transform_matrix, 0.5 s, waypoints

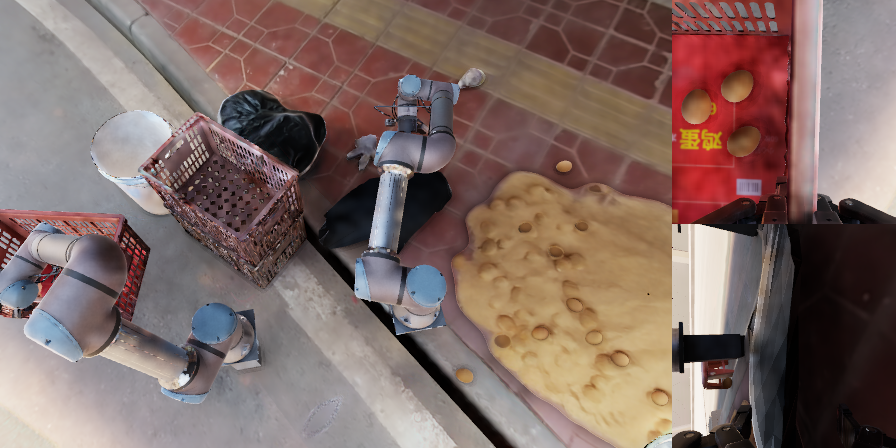R 601 -436 114, -87 15 -47, 46 -12 -88, 71. L 192 854 281, 1 0 -100, -98 22 -1, 12. Camera -346 24 1650, 42 -8 -90, -18 -98 0
right matrix: 0.190 0.456 -0.869 0.601 0.981 -0.118 0.152 -0.436 -0.033 -0.882 -0.470 0.114; gripper: 0.071
left matrix: -0.216 -0.976 0.006 0.192 -0.976 0.216 0.001 0.854 -0.002 -0.006 -1.000 0.281; gripper: 0.012

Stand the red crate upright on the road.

right matrix: 0.191 0.455 -0.869 0.601 0.981 -0.118 0.154 -0.436 -0.033 -0.882 -0.469 0.114; gripper: 0.072
left matrix: -0.480 -0.878 -0.002 0.133 -0.878 0.480 0.003 0.856 -0.002 0.003 -1.000 0.112; gripper: 0.000
